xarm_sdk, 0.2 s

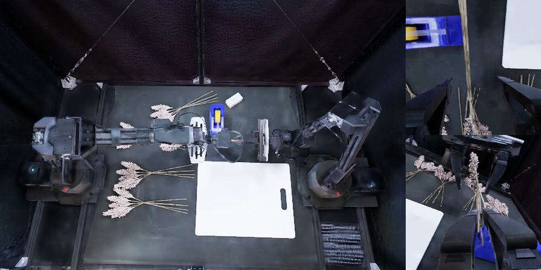R 123 -131 123, -4 100 4, 90 2 44, 4. L 117 -4 111, 22 -21 -95, -98 -1 -22, 55. Camera -168 -18 971, 34 1 -94, 2 -100 0
right.set_servo_cartesian([123.4, -131.4, 123.2, 84.6, -63.6, -173.0])
right.set_gripper_position(64)
left.set_servo_cartesian([116.8, -4.0, 110.6, -167.1, -11.9, -92.1])
left.set_gripper_position(841)

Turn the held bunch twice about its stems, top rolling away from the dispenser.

right.set_servo_cartesian([126.6, -133.5, 121.9, 87.3, -19.0, -177.4])
right.set_gripper_position(0)
left.set_servo_cartesian([119.6, -6.9, 120.1, -178.3, -13.8, -88.4])
left.set_gripper_position(848)
